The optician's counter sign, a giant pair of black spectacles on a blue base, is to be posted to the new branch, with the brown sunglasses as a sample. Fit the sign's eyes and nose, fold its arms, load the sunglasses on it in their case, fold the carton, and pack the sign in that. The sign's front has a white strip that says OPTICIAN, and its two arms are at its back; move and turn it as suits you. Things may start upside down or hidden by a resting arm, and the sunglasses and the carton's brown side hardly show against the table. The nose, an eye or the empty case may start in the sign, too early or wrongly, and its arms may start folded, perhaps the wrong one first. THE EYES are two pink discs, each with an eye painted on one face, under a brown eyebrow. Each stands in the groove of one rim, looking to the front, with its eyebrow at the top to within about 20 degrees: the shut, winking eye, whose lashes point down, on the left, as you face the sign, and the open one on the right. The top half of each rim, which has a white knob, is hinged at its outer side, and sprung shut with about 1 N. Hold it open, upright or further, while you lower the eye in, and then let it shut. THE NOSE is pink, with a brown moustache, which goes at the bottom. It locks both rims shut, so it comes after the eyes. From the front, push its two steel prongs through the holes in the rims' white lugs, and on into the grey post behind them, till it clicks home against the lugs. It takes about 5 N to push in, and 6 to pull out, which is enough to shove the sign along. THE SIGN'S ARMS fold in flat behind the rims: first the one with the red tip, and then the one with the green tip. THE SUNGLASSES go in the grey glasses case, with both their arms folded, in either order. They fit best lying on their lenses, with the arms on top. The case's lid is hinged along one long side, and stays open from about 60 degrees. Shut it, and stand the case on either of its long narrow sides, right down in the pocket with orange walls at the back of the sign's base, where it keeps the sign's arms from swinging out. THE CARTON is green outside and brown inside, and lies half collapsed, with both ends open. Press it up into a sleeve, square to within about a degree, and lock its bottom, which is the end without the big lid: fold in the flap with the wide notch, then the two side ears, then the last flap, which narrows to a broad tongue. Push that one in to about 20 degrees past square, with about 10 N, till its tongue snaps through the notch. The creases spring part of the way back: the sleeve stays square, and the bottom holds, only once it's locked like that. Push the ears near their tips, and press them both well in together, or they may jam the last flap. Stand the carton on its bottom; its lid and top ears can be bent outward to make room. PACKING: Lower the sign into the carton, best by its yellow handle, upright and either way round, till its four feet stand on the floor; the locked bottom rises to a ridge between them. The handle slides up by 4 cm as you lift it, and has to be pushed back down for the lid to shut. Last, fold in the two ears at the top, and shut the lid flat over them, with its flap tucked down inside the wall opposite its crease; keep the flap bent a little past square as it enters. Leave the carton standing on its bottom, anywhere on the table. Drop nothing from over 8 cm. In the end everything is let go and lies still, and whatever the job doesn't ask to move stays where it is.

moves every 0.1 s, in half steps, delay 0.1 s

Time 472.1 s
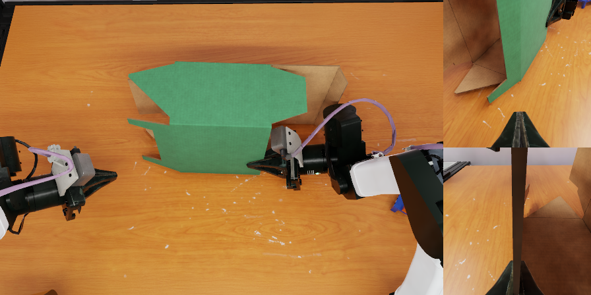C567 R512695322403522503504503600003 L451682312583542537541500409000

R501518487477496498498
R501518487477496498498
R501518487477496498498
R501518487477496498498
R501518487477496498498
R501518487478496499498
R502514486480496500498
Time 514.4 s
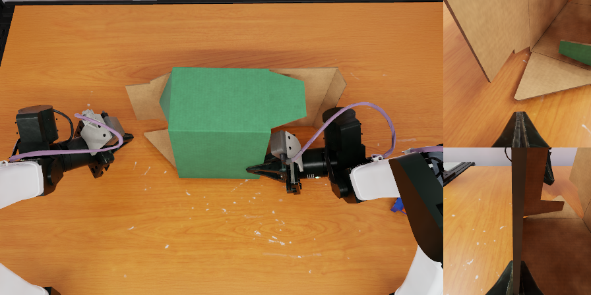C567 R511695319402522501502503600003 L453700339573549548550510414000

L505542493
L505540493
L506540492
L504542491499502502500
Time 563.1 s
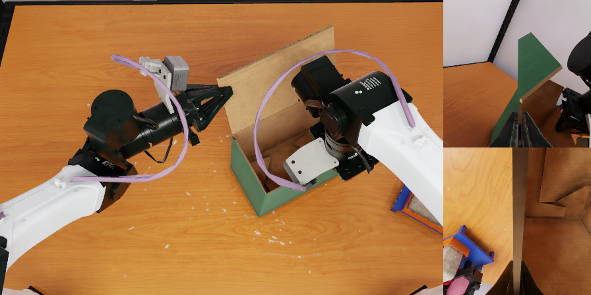C567 R553676317522597514453497588003 L504647336588499547542455421002

R501504498 L503506499
R501504498498502499509 L500506500
L500506500
R500502500498500499514 L500506500
L502506501
R497496501 L501504498
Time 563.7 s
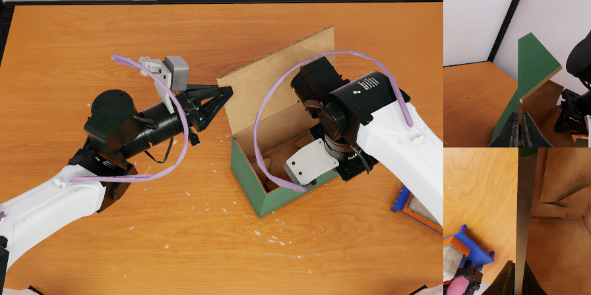C567 R554677317523597513452499588011 L504647336588500547542455421003

R497490501505504504491
R497492501505504504514
R497490501505504504518
R497492501505504504517
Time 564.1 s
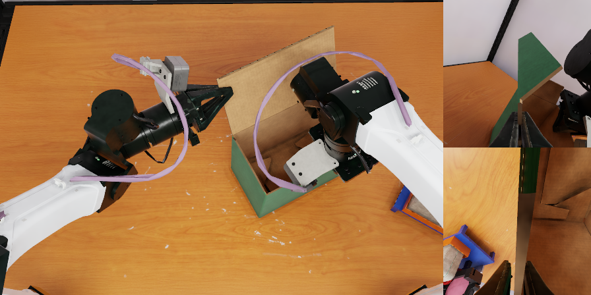C567 R554677317523597513452500587021 L504647336588500547541455421003

R497492501
R497492501503504503500 L500504500
R498492499
R498492499
R496492500503504503500
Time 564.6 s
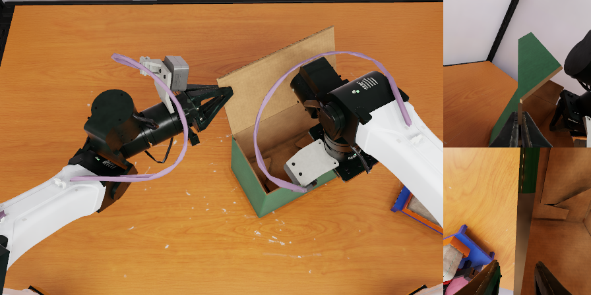C567 R554677317523597513451500587029 L504647336589500547541454421003

R496492500505504504500
R496490500505504504500
R495476498505504504500
R491462496503504503500
R486438492505508504500
R480414491506510507500
R474414499512522518500
R478426501513534525500
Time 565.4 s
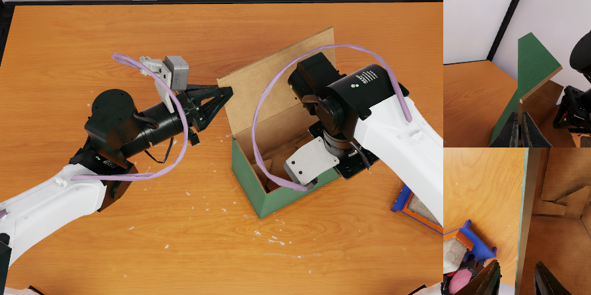C567 R553672316524596512451501587029 L504648336589500546541453422003

R484448502512546532496
R482456505513554539495
R481458513516560544494
R479454519518562547500
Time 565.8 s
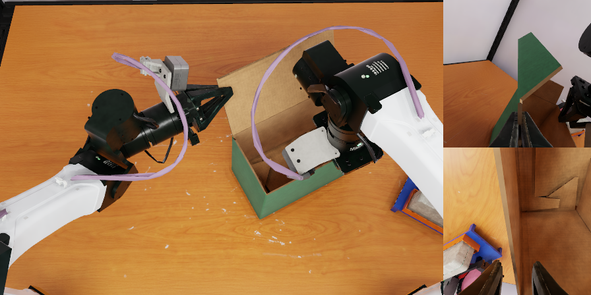C567 R552669316520597511461498592026 L504648336589500546541453422003

R472450523522562549500
R471446526526562551500
R467442529529562552494
R469438530531562553494
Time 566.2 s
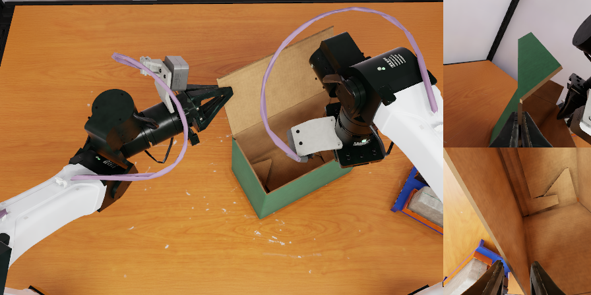C567 R553669318511599508489493599022 L504648336589500546541453422003

R469438530531562553494
R468444534531562553500
R467446536529562554495
R468448532527562553500
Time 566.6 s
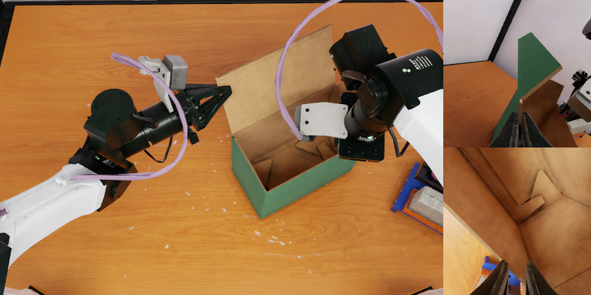C567 R553667320499599515515485598015 L503648337588500547542453422003

R469446530525560553495
R469444530527560553500
R471442531527560553500
R472440534527560553500
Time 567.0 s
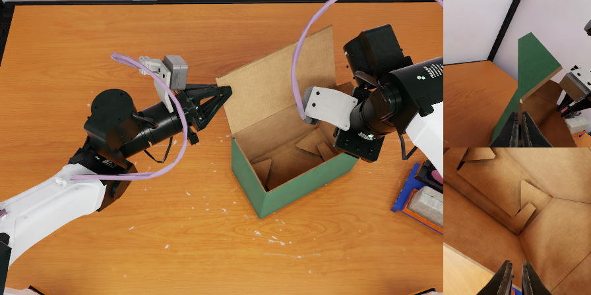C567 R552666322490597522541484590010 L503648337588500547541453422003

R473436536527560553500
R473436536529560554500
R473436536529560554500
R473434536529560554500
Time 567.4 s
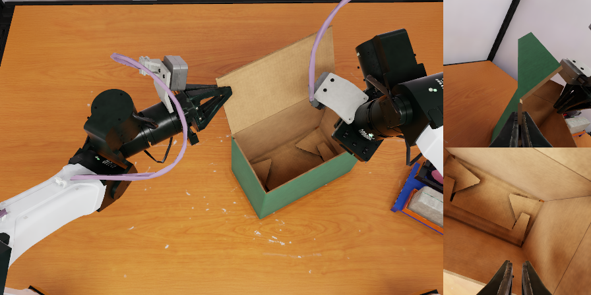C567 R551666325484594530564487575010 L503648336588500547541453422003

R478430540529558552490
R484432546529556552490
R511440553526544544500
R537448560526530535500
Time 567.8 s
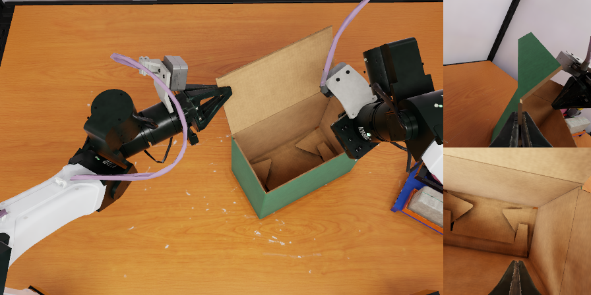C567 R551665327480590540582493557000 L503648336588500547541454422003

R533448554523518528500
R528450550521508522500
R521452546520500520500
R519452546519498517500
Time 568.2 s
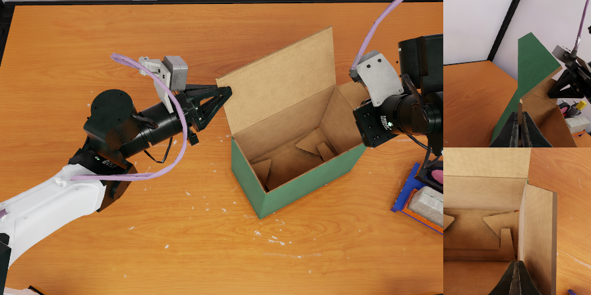C567 R559665332480587545589497546000 L503648336588500547541454422003

R521444546522500514500
R514440543525500509500
R513440541524504506500
R490436526524506504500
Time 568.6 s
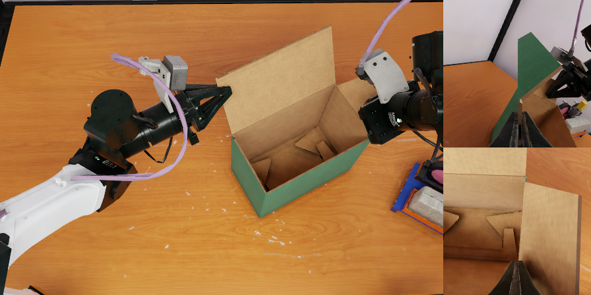C567 R560666333473587542587504549000 L503648336588500547542454422003

R466432513523508503500
R445428502523508503500
R425422491524508506500
R456412485524518511514
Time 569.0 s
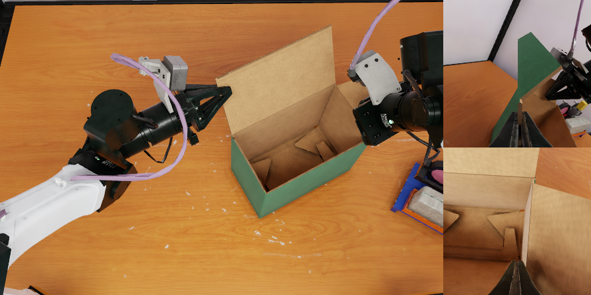C567 R557666332476588541586500551000 L503648336588500547542454422003

R494410484523526512507
R535408474520540513509
R555412465518546514500
R555418465516544514500
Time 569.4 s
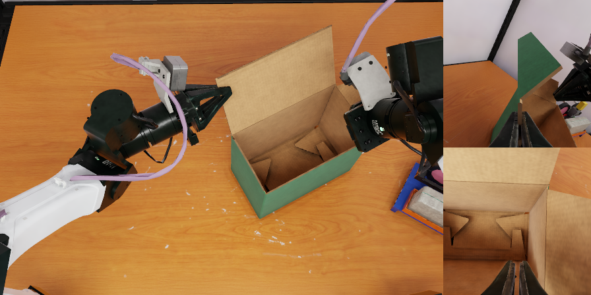C567 R555660329480586547589497545008 L503648336588500547541454422003

R560434459513546515507
R562452453511548514507
R553464460511542514505
R554470456512542512508
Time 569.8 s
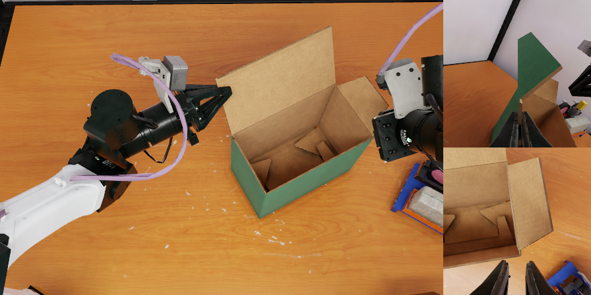C567 R566656322489585551596496527016 L503648336588500547541454422003

R555474459515544511508
R550478465515540511505
R556478463517544512508
R558478462517544510507
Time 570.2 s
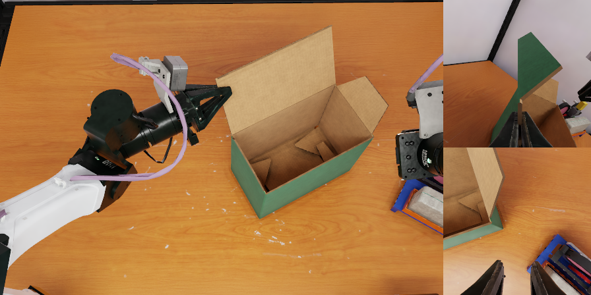C567 R575658315499586551599495510025 L503648336588500547541454422003

R551478468517540510505
R553478464518542508507
R556480463518544508507
R551480468518540508505
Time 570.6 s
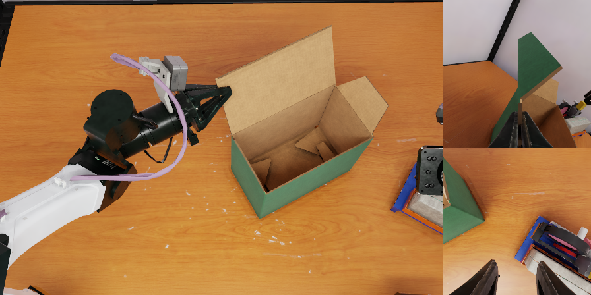C567 R584660308509586551600495491035 L503648336588500547541454422003

R557480466518542508508
R557482466519540506508
R551482470519538506505
R543482473520534504508
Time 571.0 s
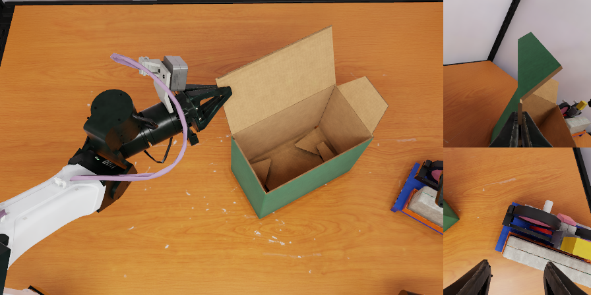C567 R593663302518586548596495474044 L503648336588500547541454422003

R535478480520528504508
R532478486521524503505
R529476489521522503500
R519472496522516501500
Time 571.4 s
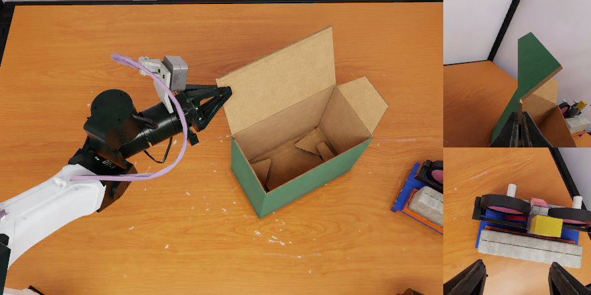C567 R602665295526586543590495456051 L503648336588500547541454422003

R510468507522510501500
R507468510522508501500
R507468510522506501500
R509470509522508501500
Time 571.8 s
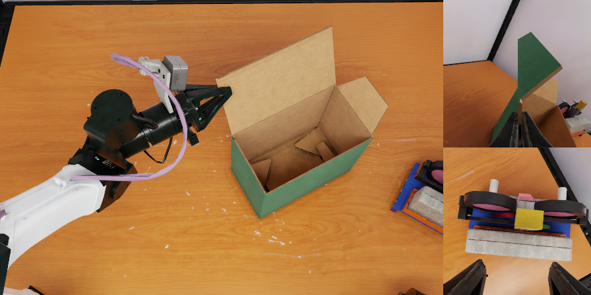C567 R605666293529586542587495451051 L503648336588500547541454422003

R512468507522508499500
R511468509522508499500
R509466510523506497500
R504464515523504497500
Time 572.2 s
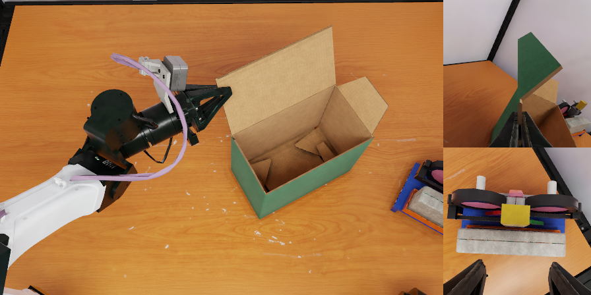C567 R607667291530587540585495448051 L503648336588500547541454422003

R500464520523502497500
R499462522525502498500
R499462522525502498500
R499462522525502498500
R498460523523500497500
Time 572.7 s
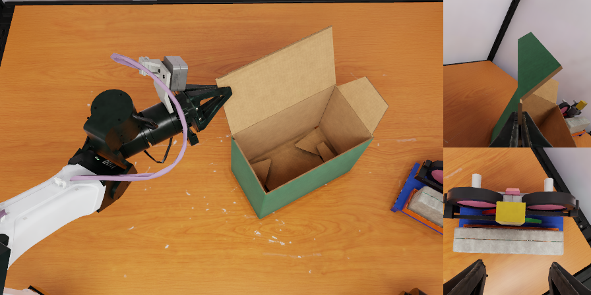C567 R607668290530587539584495446051 L503648336588500547541454422003

R500460524523500497500
R500460524523502497500
R501460522523502497500
R500460524523502497500
R501460522523502497500
R500460524523502497500
R501460522525502498500
R501460522523502497500
R501462522523502497500
R500460524523502497500
R500462524523502497500
R500500500500500500500
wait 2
R500482509510502498500
R501464518519502496500
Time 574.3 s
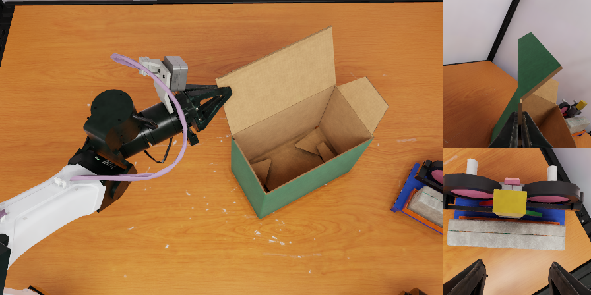C567 R607671288528589535585493448051 L503648336588500547541454422003

R502444529533504495500
R502434534537506495500
R502436534537504495500
R502442534532504497500
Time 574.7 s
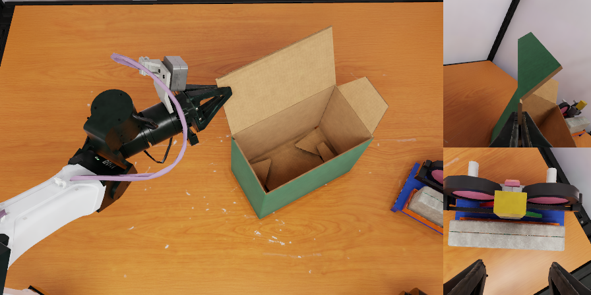C567 R607670288529588536585493448051 L503648336588500547541454422003

R504448530529504498500
R505450528528504497500
R505450528526504496500
R505450528526504496500
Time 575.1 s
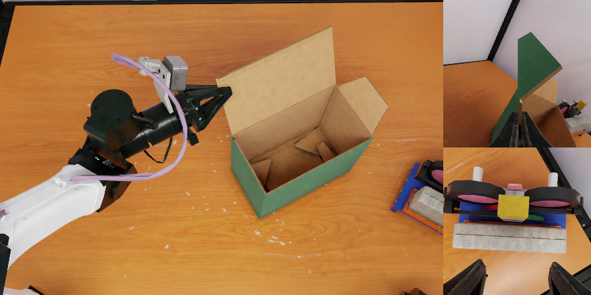C567 R607669289529587539585495448051 L503648336588500547541454422003

R505450528526504496500
R506450527526506496500
R506450527526506496500
R506450527526506496500
R506450527526506496500
R506450527526506496500
R507454525523504497500
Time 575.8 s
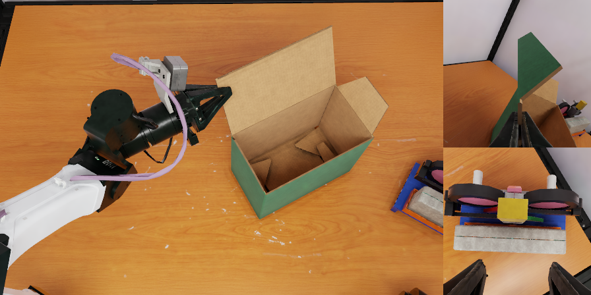C567 R607668290530587540585496447051 L503648336588500547541454422003

R504462521519502497500
R503464519519502497500
R503466519517502497500
R503466519517502497500
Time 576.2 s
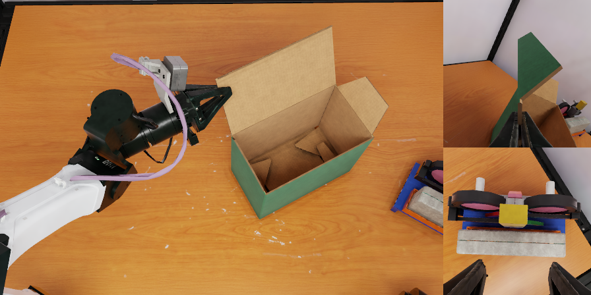C567 R607667290530586542584496446051 L503648336588500547541454422003

R503466519517502497500
R503466517517502497500
R503466517517502497500
R503466517517502497500
R503466517517502497500
R503466517517502497500
R502470516514502498500
R501478512512500499500
R499490506
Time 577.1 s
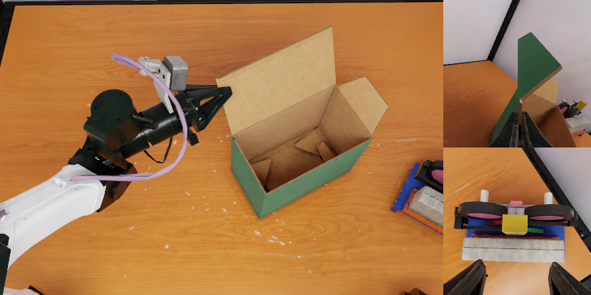C567 R608663292532583546584498446051 L503648336588500547541454422003

hold
hold
hold
hold
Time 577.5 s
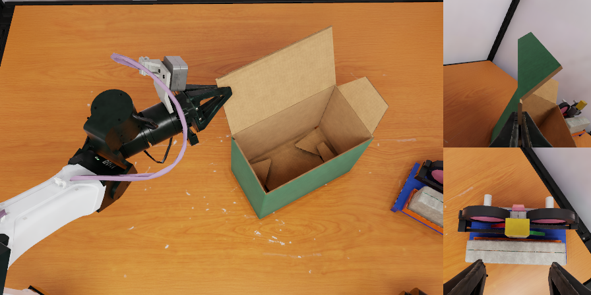C567 R607663293532582548584499446051 L503648336588500547541454422003

R509516515
R516530529
R516532527
R516546527
R514552522494502504500
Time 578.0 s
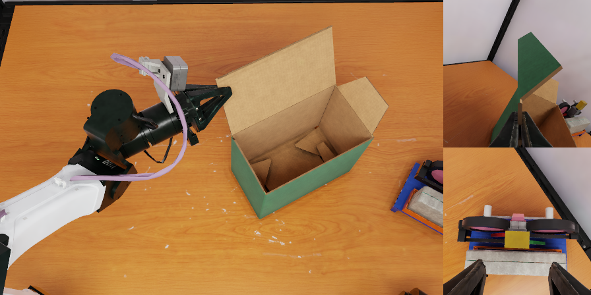C567 R609663296533580550584499446051 L503648336588500547541454422003

R513550521
R512546518
R508542517
R504534511
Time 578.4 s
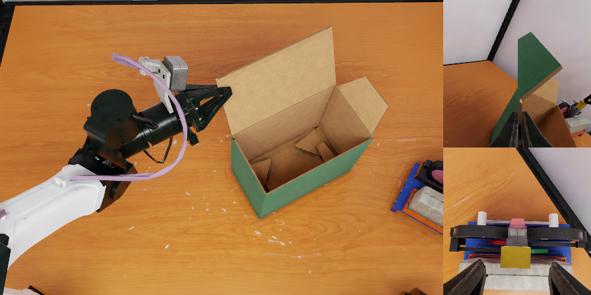C567 R612668299532581549584500445051 L503648336588500547541454422003

R501536507
R501536507
R501540507495500502500
R501542507495500502500
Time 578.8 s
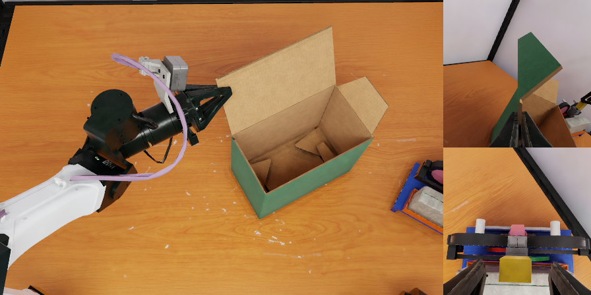C567 R613669301533580550584500445051 L503648336588500547541454422003

R499538502495500502500
R498530499495500502500
R497526497492500503500
R495526496492500503500
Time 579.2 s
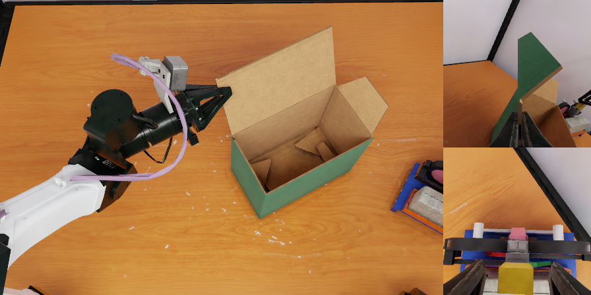C567 R613671302533580551584500445051 L503648336588500547541454422003

R495528496492500503500
R496526494492500503500
R496524494492500503500
R494526493492500503500
R494526493492500503500
R494524493492500503500
R494524493492500503500
R494524493492500503500
R494524493492500503500
R494524493492500503500
R496524494492500503500
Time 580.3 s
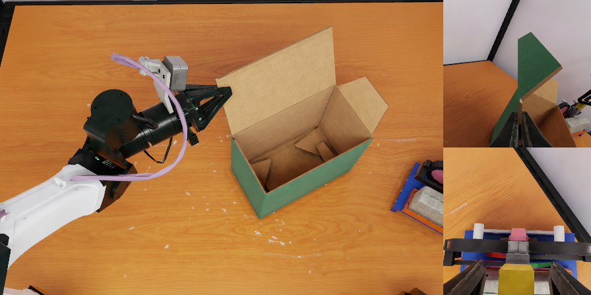C567 R613672302532580551584501445051 L503648336588500547541454422003

R499520493495500502500
R500512496
R500506496
R502502496
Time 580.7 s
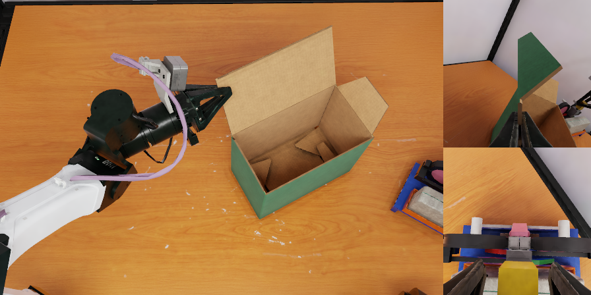C567 R613674302531582549584501446051 L503648336588500547541454422003

hold
hold
hold
hold
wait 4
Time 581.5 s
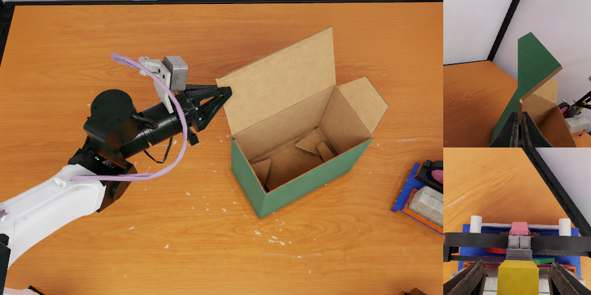C567 R613674302531582548584501446051 L503648336588500547541454422003

hold
hold
R500500500498500499460
R500500500498500499460
R500500500498500499462
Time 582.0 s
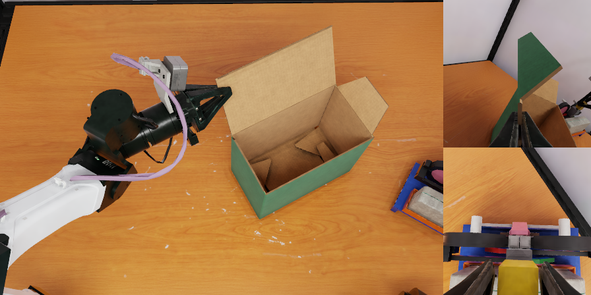C567 R613674302531582549584500445032 L503648336588500547541454422003

R502500501500500500475
R502500501500500500475
R500502500500500500475
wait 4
R500488500
R500476500
R500454500
R500430500
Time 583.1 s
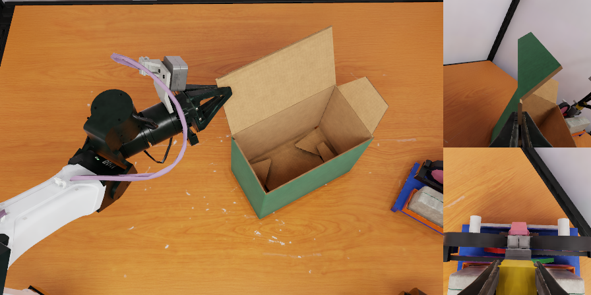C567 R613674301531582548584500445026 L503648336588500547541454422003

R501404498
R499392497
R496384498
R497366503
